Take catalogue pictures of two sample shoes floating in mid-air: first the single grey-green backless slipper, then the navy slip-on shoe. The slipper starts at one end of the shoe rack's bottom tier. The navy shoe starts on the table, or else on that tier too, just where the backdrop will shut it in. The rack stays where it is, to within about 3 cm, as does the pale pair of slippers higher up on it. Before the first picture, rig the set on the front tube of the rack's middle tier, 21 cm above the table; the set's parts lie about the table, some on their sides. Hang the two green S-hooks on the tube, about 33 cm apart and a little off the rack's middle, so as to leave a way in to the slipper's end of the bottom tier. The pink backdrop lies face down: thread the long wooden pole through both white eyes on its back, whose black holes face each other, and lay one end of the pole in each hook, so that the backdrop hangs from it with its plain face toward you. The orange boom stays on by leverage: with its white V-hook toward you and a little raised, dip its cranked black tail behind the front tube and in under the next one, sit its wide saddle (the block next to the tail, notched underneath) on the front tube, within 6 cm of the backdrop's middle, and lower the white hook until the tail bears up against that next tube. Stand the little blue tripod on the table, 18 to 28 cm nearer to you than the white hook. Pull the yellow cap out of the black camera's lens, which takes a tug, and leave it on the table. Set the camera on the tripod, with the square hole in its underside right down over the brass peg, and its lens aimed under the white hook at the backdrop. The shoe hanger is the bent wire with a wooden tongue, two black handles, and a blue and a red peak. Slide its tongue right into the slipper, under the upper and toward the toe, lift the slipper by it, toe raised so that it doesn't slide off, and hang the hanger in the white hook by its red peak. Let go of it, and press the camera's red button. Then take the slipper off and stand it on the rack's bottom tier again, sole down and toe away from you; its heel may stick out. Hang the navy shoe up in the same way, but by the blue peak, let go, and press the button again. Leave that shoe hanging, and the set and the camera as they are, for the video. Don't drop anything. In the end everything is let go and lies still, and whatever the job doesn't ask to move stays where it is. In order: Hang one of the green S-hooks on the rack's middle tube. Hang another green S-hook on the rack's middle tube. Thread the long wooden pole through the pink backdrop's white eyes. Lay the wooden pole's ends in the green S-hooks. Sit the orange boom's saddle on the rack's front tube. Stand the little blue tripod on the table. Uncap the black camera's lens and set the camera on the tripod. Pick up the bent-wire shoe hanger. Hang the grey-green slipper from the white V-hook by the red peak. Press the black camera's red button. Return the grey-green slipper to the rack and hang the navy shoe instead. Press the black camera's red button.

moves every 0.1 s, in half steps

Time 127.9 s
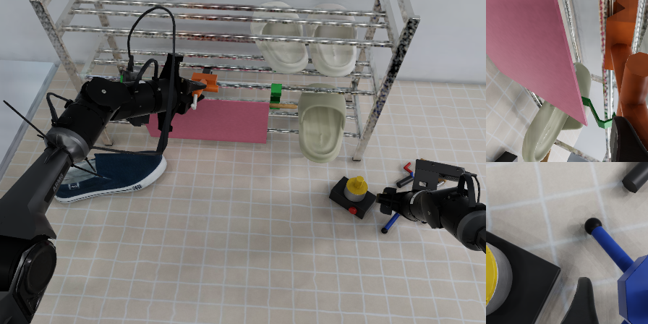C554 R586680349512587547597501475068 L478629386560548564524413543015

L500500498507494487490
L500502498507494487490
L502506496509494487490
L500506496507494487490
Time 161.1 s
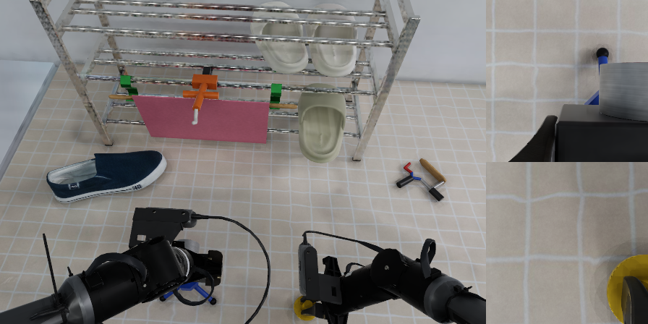C554 R529684296454589504506499600016 L472665310501594535600501493091

R505516493
R505516493
R505516493
R505516493
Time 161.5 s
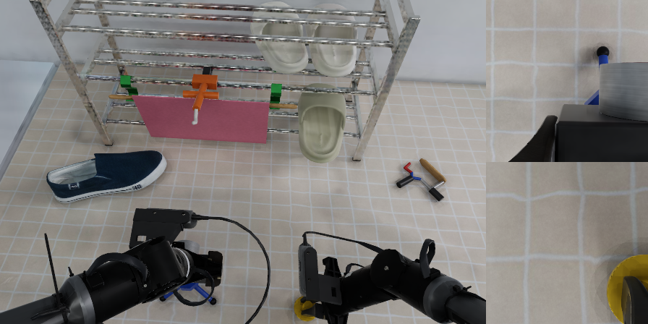C554 R529685296454589503506499600016 L472665310501594535600501493091

R505512493
R504508496
hold
hold
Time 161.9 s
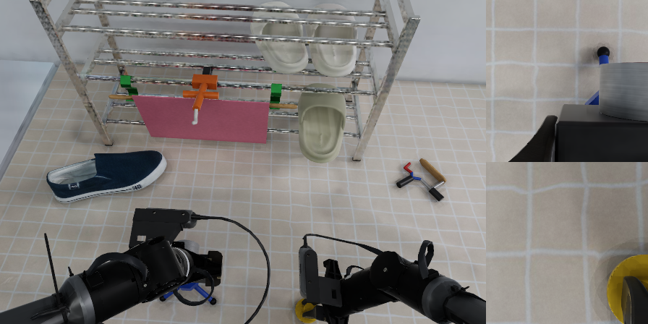C554 R529686295455589503506500600016 L472665310501594535600501493091

hold
hold
R500500500500500500522
R500500500500500500522
R500500500500500500516
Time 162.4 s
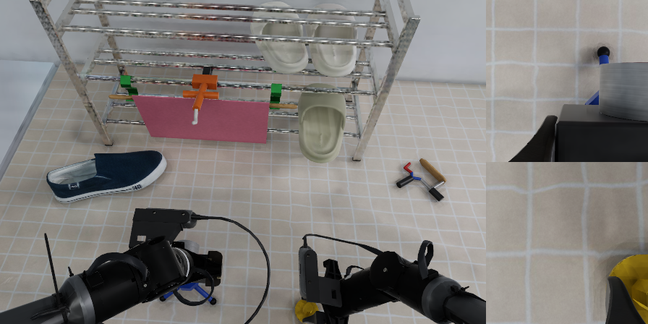C554 R529686295455589503506500600034 L472665310501594535600501493091

hold
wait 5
L498504500
L496510502
L494512503
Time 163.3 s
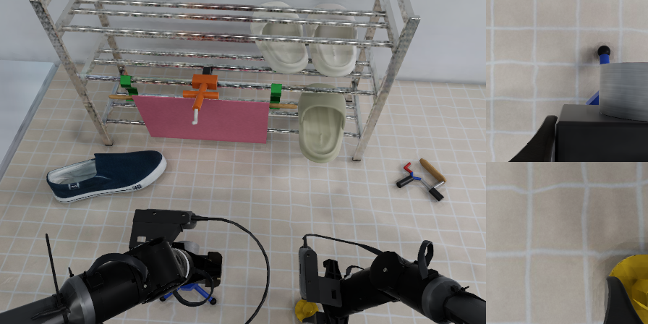C554 R529686295455589503506500600036 L472666310501594534600501493091

L496514502
L498516502
L500514502
L500514502
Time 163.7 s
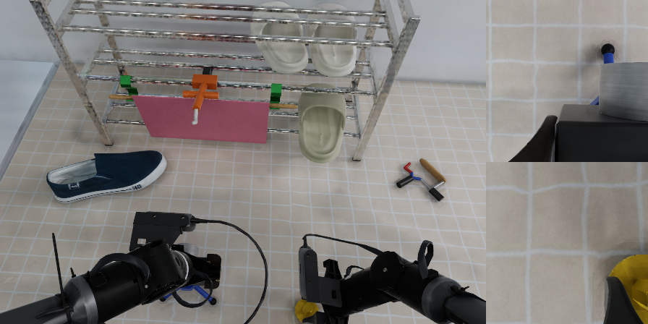C554 R529686295455589503506500600036 L471668310502594534600501492091

L500514502
L498514502
L496516502
L498516502
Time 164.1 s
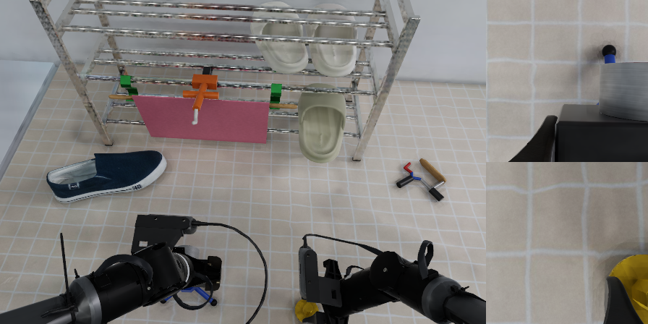C554 R529686295455589503506500600036 L471671310502594534600501492091

L498514502
L498514502
L496518500
L496520498
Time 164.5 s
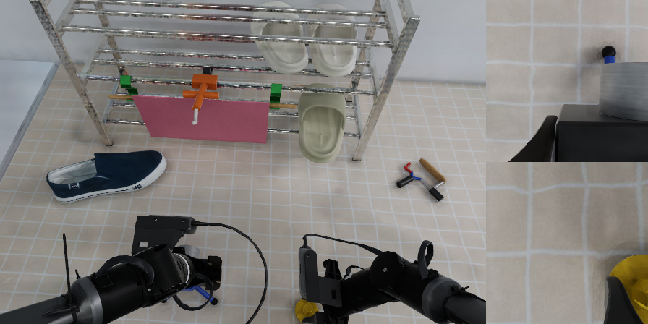C554 R529686295455589503506500600036 L471671310502594535600500493091

L496520498
L496520496
L493520493
L493520493
